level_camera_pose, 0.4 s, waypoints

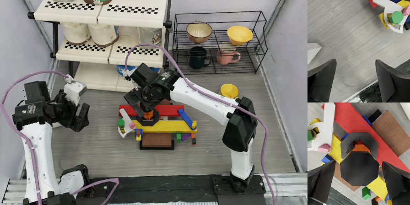R -38 777 469, -34 87 36, 72 0 69, 84. L -281 727 396, 36 74 57, 84 0 -54, 70. Camera 953, -1 85 53, 100 1 0
R490694367466587536572500569084 L430682349536574557584500446070

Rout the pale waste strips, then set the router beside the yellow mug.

R497677364448575541564503576085
